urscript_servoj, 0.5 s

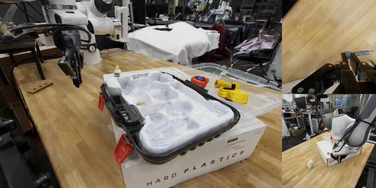R joints 11 2 1 -154 -2 155 63, 401 84 130, -2 -2 -100, 78 63 -2, 10. Camera 196 -368 330, 67 55 -50, 64 -77 0
servoj([0.1915, 0.0372, 0.0144, -2.6817, -0.0269, 2.7031, 1.0975])
rq_move(226)

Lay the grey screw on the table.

servoj([0.2295, 0.1953, 0.0769, -2.6934, -0.0595, 2.8916, 0.9266])
rq_move(254)
